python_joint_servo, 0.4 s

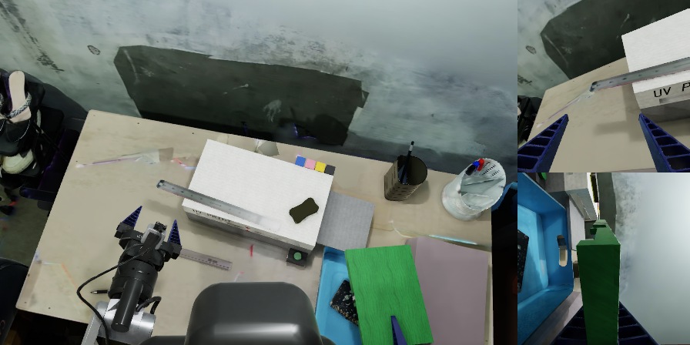R joints 59 -46 23 -104 145 67 -6, 124 -341 161, 99 9 -5, 6 -6 100, 19. L joints 23 22 -13 -141 -3 39 96, 376 201 167, 91 -15 -37, -30 -88 -37, 88. Camera 76 -23 1221, 36 -2 -93, -2 -100 2
right.servo_j([1.034, -0.801, 0.405, -1.821, 2.532, 1.161, -0.102])
right.gripper.move(0.019)
left.servo_j([0.396, 0.379, -0.220, -2.454, -0.052, 0.675, 1.677])
left.gripper.move(0.088)

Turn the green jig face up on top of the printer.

right.servo_j([0.983, -0.844, 0.424, -1.925, 2.584, 1.061, -0.138])
right.gripper.move(0.000)
left.servo_j([0.507, 0.394, -0.268, -2.426, -0.156, 0.474, 1.742])
left.gripper.move(0.077)
